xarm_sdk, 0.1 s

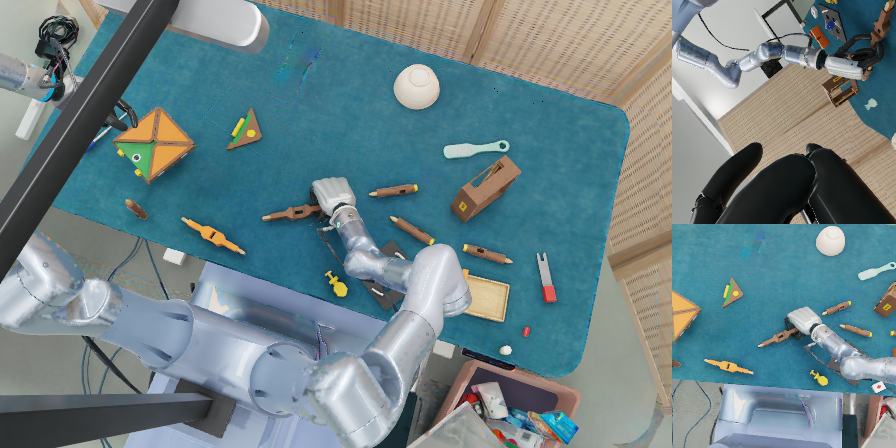R 381 -7 8, -34 53 -78, 85 53 -1, 11, tips -18 93 110, -40 103 141, -39 76 93, -50 75 74, -64 75 60. L 335 353 280, -7 -99 -12, 58 6 -81, 31, tips 12 93 122, 34 116 149, 30 72 85, 43 79 70, 57 75 56. Camera 7 -193 1224, 28 10 -95, 34 -94 0
right.set_servo_cartesian([381.3, -7.3, 8.2, -179.1, -39.0, 121.6])
right.set_gripper_position(86)
right.move_thumb(-18.2, 92.7, 110.2)
right.move_index(-39.8, 103.2, 141.1)
right.move_middle(-39.0, 75.8, 92.5)
right.move_ring(-50.4, 75.3, 73.7)
right.move_little(-64.1, 74.9, 59.6)
left.set_servo_cartesian([335.0, 352.5, 280.3, -98.5, 35.0, 170.9])
left.set_gripper_position(250)
left.move_thumb(11.5, 93.4, 122.0)
left.move_index(34.0, 116.5, 148.9)
left.move_middle(29.7, 71.6, 85.2)
left.move_ring(42.5, 78.5, 69.8)
left.move_little(56.5, 74.9, 56.3)

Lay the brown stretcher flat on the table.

right.set_servo_cartesian([381.4, -7.4, 8.2, -179.1, -39.0, 121.5])
right.set_gripper_position(233)
right.move_thumb(-18.2, 92.7, 110.3)
right.move_index(-39.7, 102.8, 140.9)
left.set_servo_cartesian([334.9, 352.4, 280.2, -98.4, 35.0, 170.9])
left.set_gripper_position(294)
left.move_thumb(11.5, 93.5, 121.8)
left.move_index(34.0, 116.4, 148.9)
